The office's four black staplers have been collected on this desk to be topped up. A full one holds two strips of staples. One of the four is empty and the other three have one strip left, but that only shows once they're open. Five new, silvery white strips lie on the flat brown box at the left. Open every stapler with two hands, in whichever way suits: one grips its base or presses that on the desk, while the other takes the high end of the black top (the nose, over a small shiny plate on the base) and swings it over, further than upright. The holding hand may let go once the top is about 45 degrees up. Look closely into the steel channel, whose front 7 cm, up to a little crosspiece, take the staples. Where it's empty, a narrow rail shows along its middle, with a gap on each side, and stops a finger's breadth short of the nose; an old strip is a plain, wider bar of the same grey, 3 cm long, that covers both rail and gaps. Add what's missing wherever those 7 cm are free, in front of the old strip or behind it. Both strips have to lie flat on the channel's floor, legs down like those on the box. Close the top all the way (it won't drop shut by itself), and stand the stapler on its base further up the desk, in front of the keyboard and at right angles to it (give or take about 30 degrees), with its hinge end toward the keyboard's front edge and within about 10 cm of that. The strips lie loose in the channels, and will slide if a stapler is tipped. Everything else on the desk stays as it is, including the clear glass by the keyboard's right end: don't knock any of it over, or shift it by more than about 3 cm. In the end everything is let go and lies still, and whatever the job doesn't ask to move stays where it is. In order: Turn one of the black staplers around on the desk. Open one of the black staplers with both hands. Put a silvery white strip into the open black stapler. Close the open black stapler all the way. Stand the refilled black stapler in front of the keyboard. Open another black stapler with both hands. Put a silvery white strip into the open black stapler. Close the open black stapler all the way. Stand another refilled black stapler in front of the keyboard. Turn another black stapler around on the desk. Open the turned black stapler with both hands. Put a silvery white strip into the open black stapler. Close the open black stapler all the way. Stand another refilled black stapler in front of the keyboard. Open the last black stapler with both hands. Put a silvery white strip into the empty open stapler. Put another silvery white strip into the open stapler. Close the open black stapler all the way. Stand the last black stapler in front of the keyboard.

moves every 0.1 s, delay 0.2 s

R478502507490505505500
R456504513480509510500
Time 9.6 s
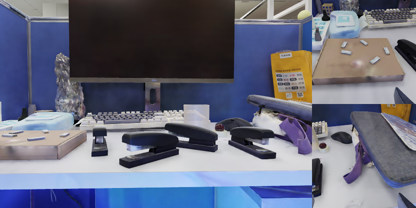C502 R578498320508521597600504491088 L424501320505522597600498495088

R453497516478516511492
R457497517479520512492
R454504516477519513492
R452508514475518513495
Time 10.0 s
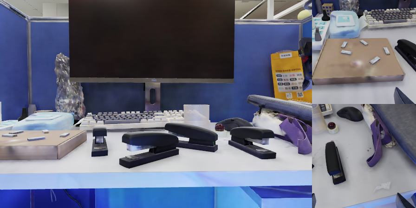C502 R557500325512552585597510480081 L424501320505522597600498495088

R451508512475517513494
R450510510474516513500
R449512509473515513494
R449512509472514513495
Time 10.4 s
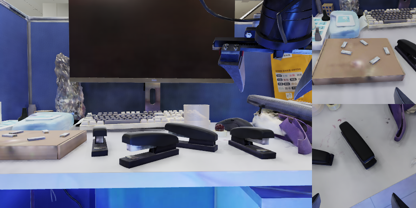C502 R536501332516578561589515457074 L424501320505522597600498495088

R449512508471514512493
R449512507471513512495
R451512506471513511494
R451512506471513511500
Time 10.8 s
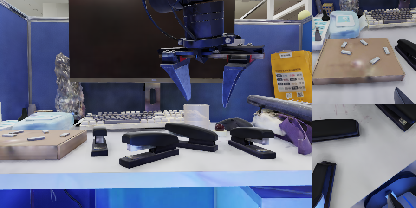C502 R513505339508596528578512438066 L424501320505522597600498495088

R462510503479509506494
R473508499487505502500
R488502496494502499500
R498499495497501499500
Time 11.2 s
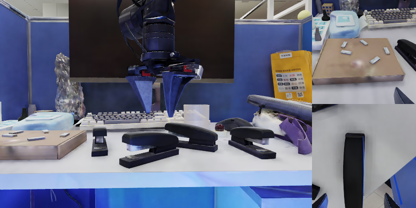C502 R495510344498600502568503427059 L424501320505522597600498495088

R504497496
R504498497
R503498497
R503498497
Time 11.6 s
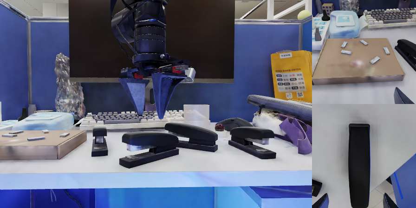C502 R494510343499600501568501427059 L424501320505522597600498495088

R503497498
R502498499
hold
hold
hold
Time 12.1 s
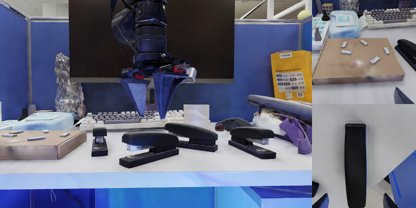C502 R494510342499600500568500427059 L424501320505522597600498495088

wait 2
R501516502500500501495
R502532504500500501495
R499541507501500502493
R497542506502500502495
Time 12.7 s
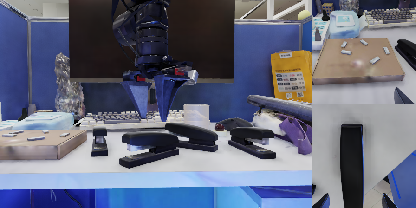C502 R496516342500600498567499426054 L424501320505522597600498495088

R496530505503499502494
R496518504
R497508503501499501489
R498504501500499500491
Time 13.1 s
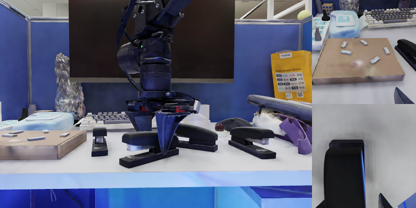C502 R496527343498600500567501426047 L424501320505522597600498495088

R499503500500499500495
R499503500
R499503500
R499503500
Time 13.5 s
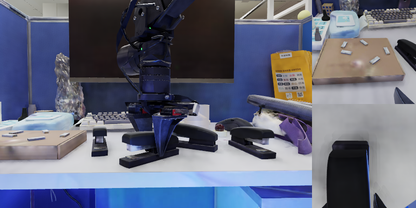C502 R496527344498600500567502426038 L424501320505522597600498495088

R499502500500499500462
R499502500500500500462
R500502500500500499470
R500502500500500499470
R500502500500500500470
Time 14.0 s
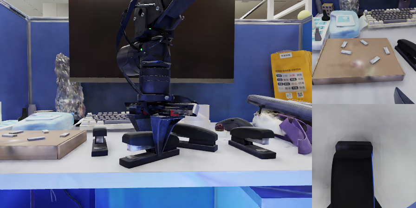C502 R495528344497600501567502426031 L424501320505522597600498495088

R500496500
R500491500
R502490499500493500490
R503489499500485500490
R506490499501475500490
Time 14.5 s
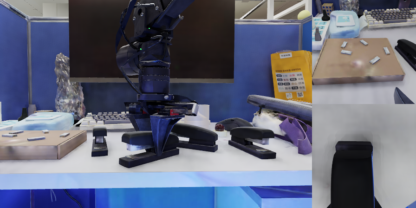C502 R495527343498600500569502428031 L424501320505522597600498495088

R507490499501469500490
R508491500502465501490
R508492500502464501490
R508492501502464501490
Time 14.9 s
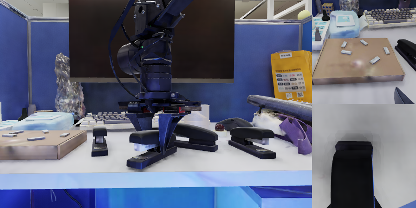C502 R498527341498600498590501457031 L424501320505522597600498495088

R507492501502464501490
R507492500502463501490
R507492500502463501490
R507492501502463501490
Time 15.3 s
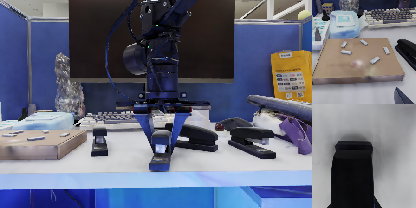C502 R502527339499600497600501501031 L424501320505522597600498495088

R507492501502464501490
R508493500502464501490
R508493501502464501490
R507493501502463501490
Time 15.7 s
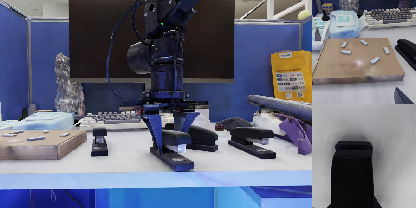C502 R505526337500600495589503545031 L424501320505522597600498495088

R507493501502463501490
R507492501502463502490
R507492501502464502490
R506493500502466502490
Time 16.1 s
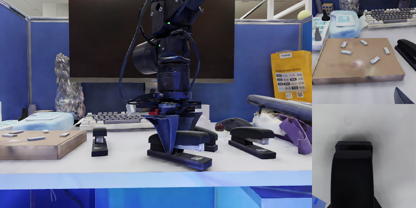C502 R509526337501600495559504580031 L424501320505522597600498495088

R506495500502467501490
R504498501502473501490
R503499502502479501490
R502499502501488501490
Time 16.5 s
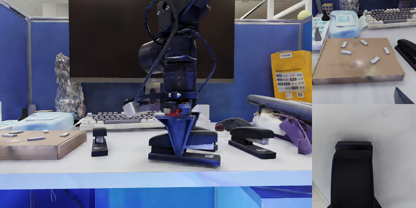C502 R512527337502600495523504597031 L424501320505522597600498495088

R501499501501493501490
R501501501501497501490
R501502501
R501502501
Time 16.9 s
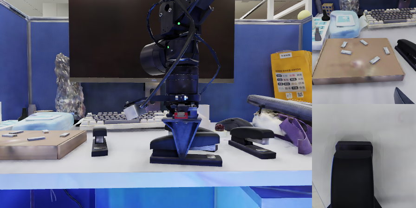C502 R513528337502600497512503599031 L424501320505522597600498495088

hold
hold
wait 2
R500501500499499501514 L517501508497512504495
R500501500499499501514 L533501517494524508495
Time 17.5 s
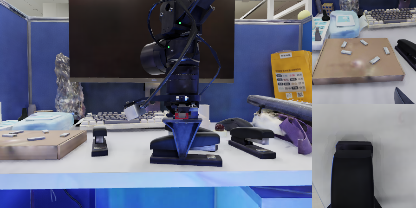C502 R513528337501600497512502599031 L424501320505522597600498495088

R502490499500500505514 L544494521496533509492
R504475499501501508505 L545488523499534509494
R510466500503501519505 L546491522498534510491
R516465499503500527500 L545494521497534510494
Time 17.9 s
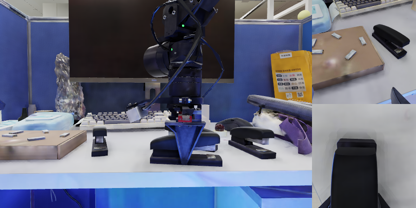C502 R514526337497600497511503599046 L438504327534537587592504462079

R521469499504500531505 L545497519497534510492
R521473499505499533500 L545500516496534510494
R523476498505498533505 L545504514494534510491
R524477498506498534500 L544506512493534510494
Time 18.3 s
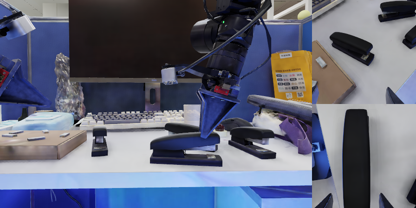C502 R523517336462592501512504599052 L455503336561549563567510427069

R520481498505498526505 L543509510493535509491
R515484498504497519500 L543511507493535509494
R505488498503497510500 L542514504492535509491
R499491498501498505500 L541516501492534509494
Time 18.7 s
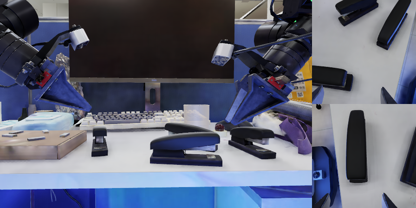C502 R533512335434575505511503599057 L472507344573562528529508405058

R497493498 L531516495493528507492
R497494498 L522514491494522505494
R497494499 L511506492496513502500
R497494499 L504500493497506500500
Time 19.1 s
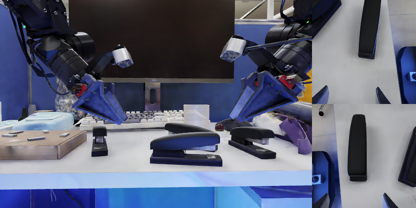C502 R534512335432573505510502599057 L485514346570572496493502400048

R498495499 L501496495
R499497500 L501496496
L501497497
L502497497
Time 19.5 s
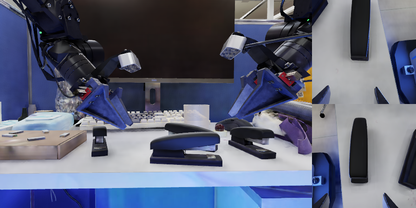C502 R533510335431572505510502600057 L486514345569572492489500401047

L502497498
L501498498
hold
hold
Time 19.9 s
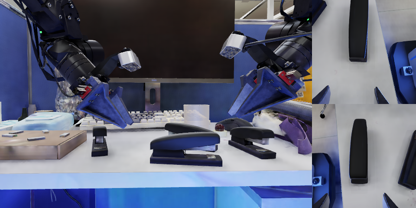C502 R533510335431572505510502600057 L486514344569572491488499401047

hold
R491510501 L510508498
R481520501501501500500 L519516497
R476527503502501500492 L525522496501500500500
R478528507503502499492 L524523498
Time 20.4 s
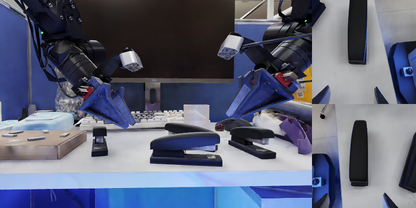C502 R529513334430571504509503600057 L490516343570571490487499401047

R485521507503502498491 L523523500
R492513506502502498495 L522524500502498501500
R497507505 L516519501
R501505503 L510513503
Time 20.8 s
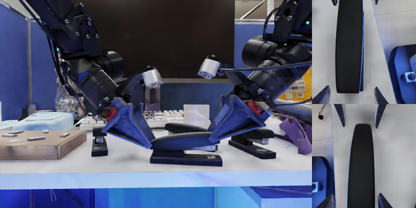C502 R522520335430571506509501600046 L500524341570570490486500401047

R502504502501501499490 L503506504501498501492
R502504502501501499490 L500504503501498501492
R502503502501501499494 L499502503
R502503501 L499503502
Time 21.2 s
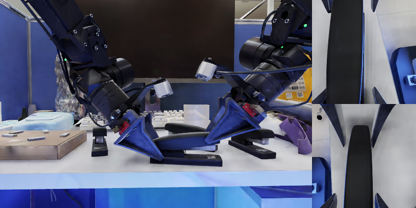C502 R521521336430571506510500600037 L502527341571570491486501401040

R502503501 L499503502
R501502501 L498502502
R501501501500500499464 L499501501501499501476
R500500500500500499464 L499501501500499501476
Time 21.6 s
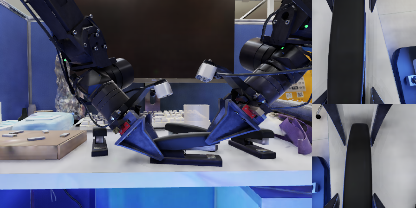C502 R522522336431572507510500599036 L502527341570571492487501401040

R500500500500500500474 L500500501500500500486
R501500500500500500474 L500500500500500500486
R500500500500500500474 L500500500500500500486
R499497500500500502506
R498493500500500505500
R494486500501499510500
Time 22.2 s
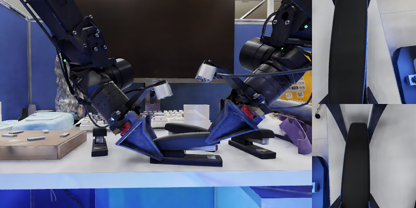C502 R522522336431572507510500599027 L502527341570571492487501401031

R489479501502499515500
R483471501503499520500
R478465501503498524500
R474462502503497526500
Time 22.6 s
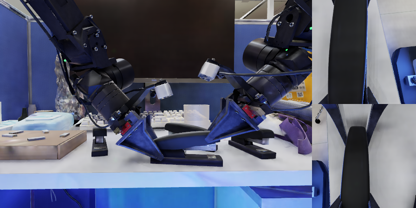C502 R521520336425566510512499599027 L502527341570571492488501401031

R471462502503496527500
R470464501503496526500 L503500498
R471468500503496524500 L504500497
R477478500502497518500 L503500497
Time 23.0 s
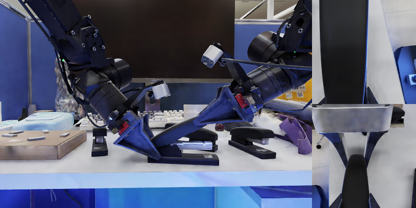C502 R513511338411544512513498599028 L501527342570571493489501401031

R482483500501497514500 L503500497
R489488500500498509500 L503499498
R495492500500499505500 L501500499
R498495500 L500500500
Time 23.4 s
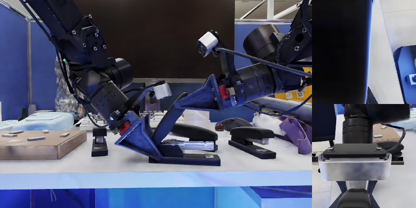C502 R506506339404528511511498599027 L502527342570571493488501401031

R499495501
R499496501
R499496501
R499496501
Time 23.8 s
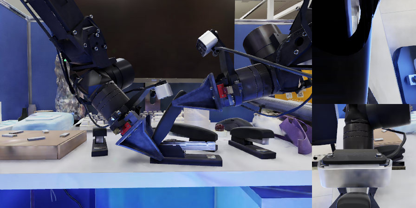C502 R506506338404527511511499599027 L502527341570571492488501401031

R499496500
R499497500
R500497500
R500498500
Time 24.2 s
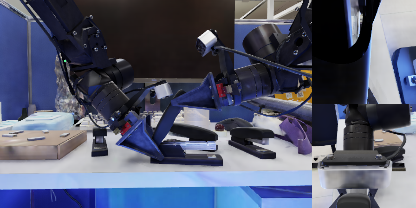C502 R506505338404526511511499599027 L502527341571570492487501401031

hold
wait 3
R499499499500499500490 L499500500500499501516
L499500500500499501516
L499500500500499501511
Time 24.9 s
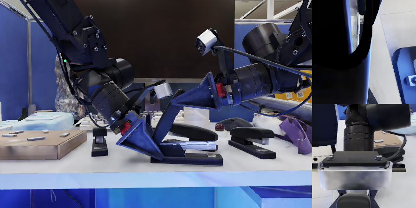C502 R506505338404526510511499599027 L502527341570571492487501401034

hold
hold
hold
hold
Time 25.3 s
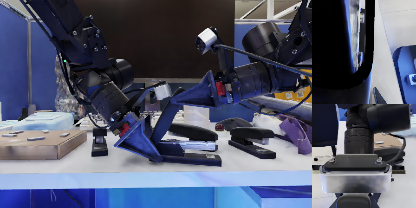C502 R506505338404525510510499599027 L502528342570571492488501401045

R498500501499501495490 L492490501
R494499501499501490490 L483482502
R489499502498501483490 L472471503
R486501502497501477490 L465464504
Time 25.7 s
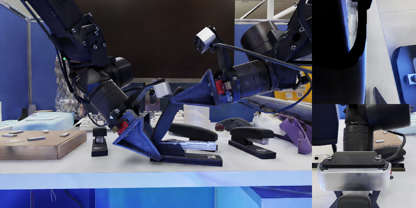C502 R505504339405530510510499599027 L499525341569572493488501401045

R485504502496502474490 L453466507501503504500
R486506501496502473490 L442473510501504510500
R487508501496502473490 L433485511501505517500
R488511501496502473490 L430491511502505520500
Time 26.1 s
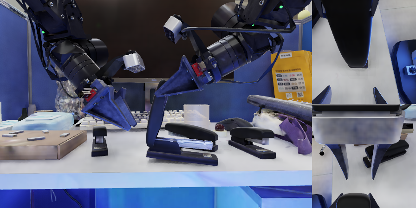C502 R498501340418556509510499600027 L482512346565575494488502401045

R489513500495502473490 L429496512502506522494
R489513501495502473490 L429500513502506522494
R490513501496502473490 L428502513502505522491
R491514500496502472490 L428503514501505522494
